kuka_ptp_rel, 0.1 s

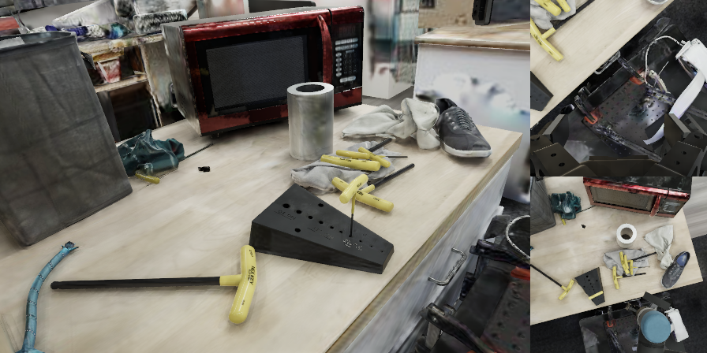R joints -203 -116 117 -89 -91 18, 324 3 303, -4 1 -100, -66 -75 2, 85. Camera 194 575 369, 65 -59 -48, -70 -71 -8

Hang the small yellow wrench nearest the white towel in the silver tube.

PTP_REL {A1 0.30, A2 1.81, A3 0.36, A4 -2.60, A5 0.13, A6 -1.22}
